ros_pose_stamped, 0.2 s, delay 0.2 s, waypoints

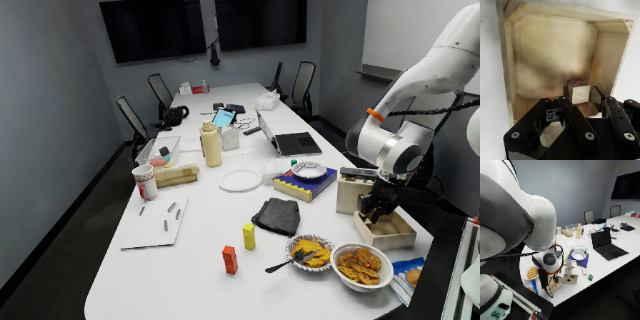R 315 -188 41, 24 16 -96, 62 74 27, 40. Camera 109 562 630, 66 -62 -43, -72 -69 -10
pose: {position: {x: 0.3148, y: -0.1884, z: 0.0410}, orientation: {x: 0.344, y: 0.928, z: 0.117, w: 0.084}}
gripper: {position: 0.0398}

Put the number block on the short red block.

pose: {position: {x: 0.3162, y: -0.1893, z: 0.0398}, orientation: {x: 0.337, y: 0.930, z: 0.117, w: 0.088}}
gripper: {position: 0.0395}
